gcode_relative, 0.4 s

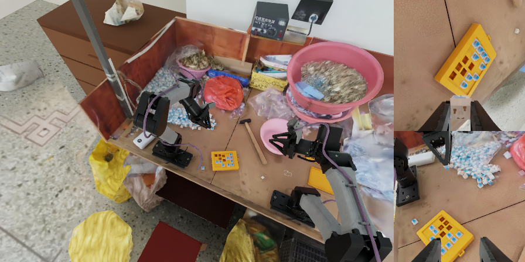R 142 -106 245, 15 91 -39, 94 -25 -22, 26. L 156 182 138, -7 -69 -72, -17 -71 69, 13. Camera -353 0 928, 49 23 -84, 43 -90 0

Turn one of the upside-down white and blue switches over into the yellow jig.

T1 G91 G1 X-15.9 Y30.3 Z-6.9 A3.3 B-6.1 C6.7 S25.0
T2 G91 G1 X-9.9 Y-49.5 Z23.6 A-10.0 B2.0 C1.9 S5.8
